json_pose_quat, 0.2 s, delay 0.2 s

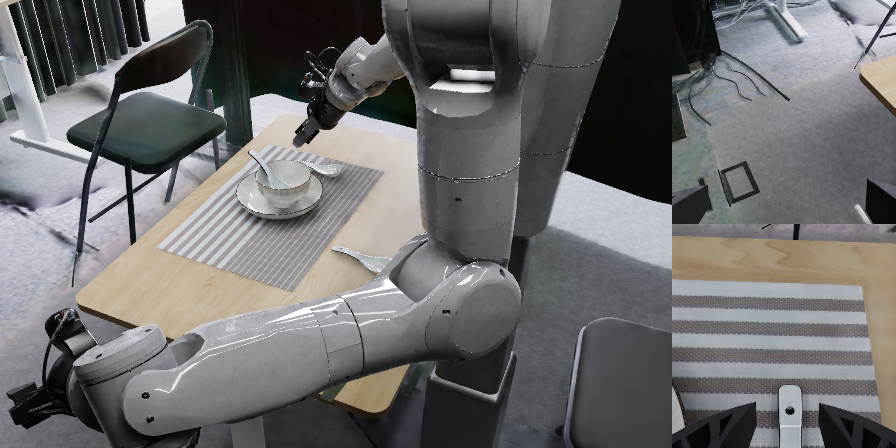R 494 -418 78, 61 -4 -79, 1 -100 5, 30. L 368 414 228, 76 -30 -57, -38 -92 -3, 80. Camera -146 775 843, 34 -73 -59, -91 -42 0
{"right": {"position": [0.494, -0.418, 0.078], "rotation": [0.024, 0.947, 0.011, 0.320], "gripper": 0.030}, "left": {"position": [0.368, 0.414, 0.228], "rotation": [0.078, 0.869, -0.180, 0.455], "gripper": 0.080}}

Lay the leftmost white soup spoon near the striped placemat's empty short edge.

{"right": {"position": [0.461, -0.377, 0.117], "rotation": [0.030, 0.937, 0.023, 0.346]}}
